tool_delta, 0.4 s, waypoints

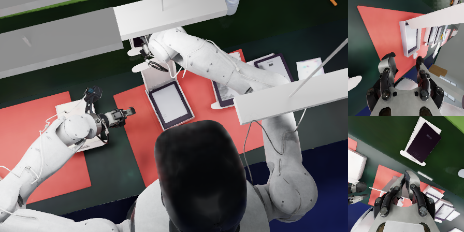R -91 1370 539, -33 89 33, 71 0 70, 0. L -162 1461 323, 62 69 38, 66 -71 22, 50. Camera 1586, 0 98 21, 100 0 0

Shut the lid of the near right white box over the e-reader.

R451477476500500500501 L505487484503503505512
